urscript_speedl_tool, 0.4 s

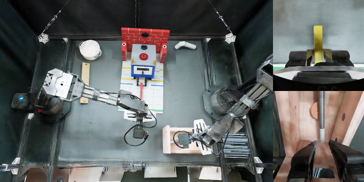R 307 901 67, 1 100 2, -15 -1 99, 25. L 28 931 164, 1 100 -9, -100 1 6, 16. Camera 965, 1 95 33, 100 -1 0

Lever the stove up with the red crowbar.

speedl(in_tool([0.002, -0.003, -0.115, 0.00, -0.01, 0.01]), a=5) # right
rq_move(149) # right
speedl(in_tool([0.000, 0.000, 0.000, 0.00, 0.00, 0.01]), a=5) # left
rq_move(255) # left
